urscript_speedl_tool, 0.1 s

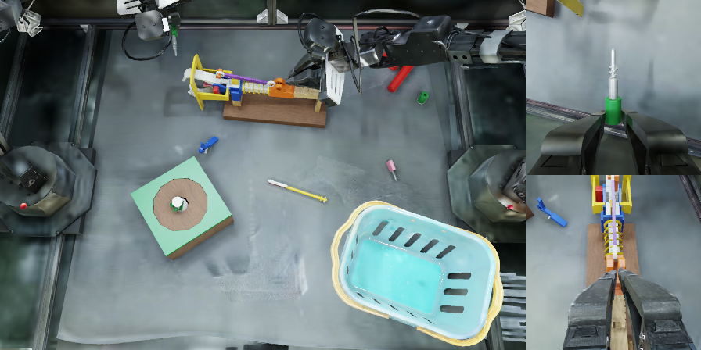R 44 742 455, -81 58 9, 10 -2 99, 0. L -216 782 614, 15 99 -1, -98 14 -17, 16. Camera 862, -2 95 32, 100 2 0

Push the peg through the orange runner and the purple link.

speedl(in_tool([-0.044, -0.006, 0.009, -0.03, -0.11, 0.01]), a=5) # right
rq_move(255) # right
speedl(in_tool([0.035, -0.122, -0.001, 0.21, 0.11, 0.16]), a=5) # left
rq_move(255) # left
